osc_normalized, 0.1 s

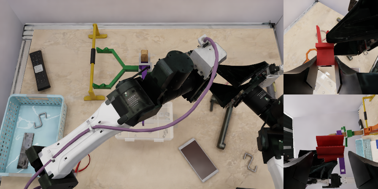R 313 -185 362, 78 62 -1, -6 5 -100, 82. L 307 -146 367, 53 -74 -41, -82 -58 0, 31. Camera -7 1 983, 40 2 -92, 0 -100 -2

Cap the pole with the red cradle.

[0.016, 0.015, -0.002, 0.001, 0.011, 0.005, -0.85, 0.000, 0.000, 0.000, 0.000, 0.000, 0.000, 1.00]
